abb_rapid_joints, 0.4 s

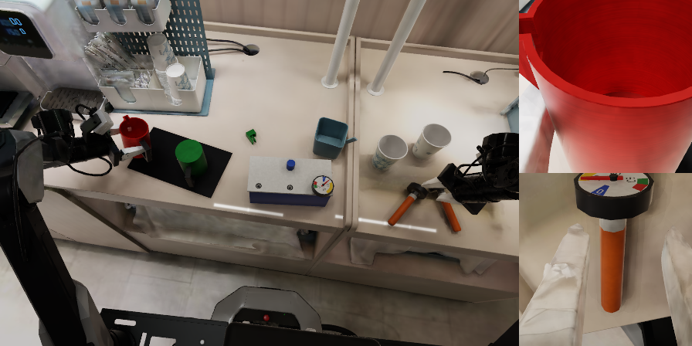R joints -11 120 -75 26 12 26, 408 -366 74, 32 18 -93, -54 -77 -33, 35. L joints 25 136 -78 -3 -60 57, 485 399 84, 61 -65 -46, -75 -65 -7, 70. Camera 69 30 762, 45 4 -89, 10 -100 0
T_ROB_R: MoveAbsJ [-10.6,119.8,-75.4,25.8,12.2,26.5], vmax, fine, tool0;
T_ROB_R: g_MoveTo 34.6;
T_ROB_L: MoveAbsJ [25.4,135.9,-78.2,-3.5,-60.4,56.6], vmax, fine, tool0;
T_ROB_L: g_MoveTo 69.8;

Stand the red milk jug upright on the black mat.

T_ROB_R: MoveAbsJ [-10.3,119.5,-75.6,25.8,12.3,26.6], vmax, fine, tool0;
T_ROB_R: g_MoveTo 34.0;
T_ROB_L: MoveAbsJ [24.9,137.9,-71.0,-21.3,-66.7,45.6], vmax, fine, tool0;
T_ROB_L: g_MoveTo 29.2;
